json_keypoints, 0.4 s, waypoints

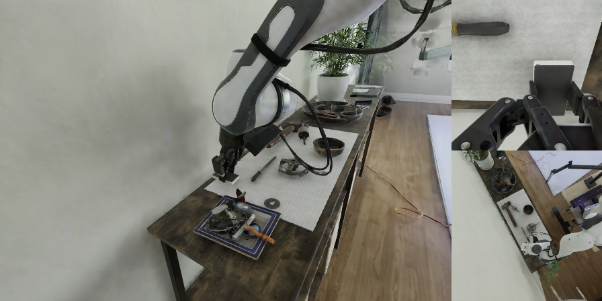R 711 -46 41, 24 -1 -97, 4 100 0, 38. Camera 384 427 408, 50 -74 -45, -84 -53 -7
{"arm": {"points": [682.6, -44.1, 158.0, 709.9, -74.2, 41.5, 712.1, -16.8, 41.4]}}

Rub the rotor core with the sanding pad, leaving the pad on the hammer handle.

{"arm": {"points": [648.1, -97.6, 207.7, 676.7, -116.7, 92.3, 682.5, -97.6, 92.3]}}
